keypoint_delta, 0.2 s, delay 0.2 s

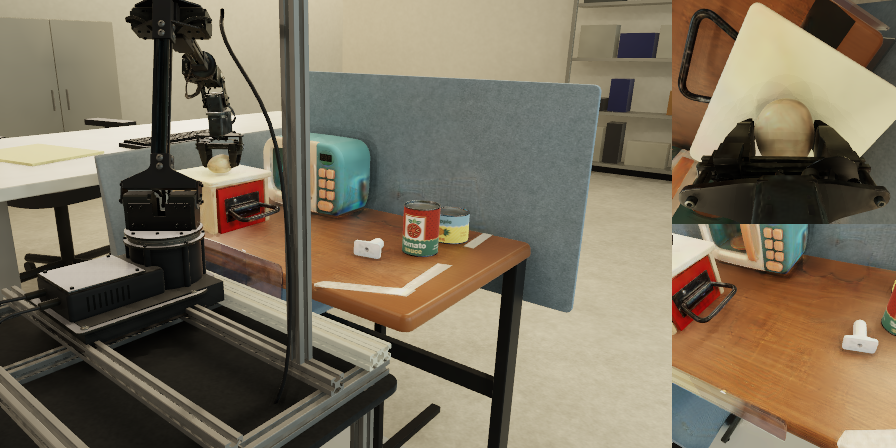R -221 201 1080, 0 100 1, -97 -1 22, 44. Camera 321, 0 29 96, 100 0 0

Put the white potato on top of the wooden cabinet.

R500493500504499500495499502
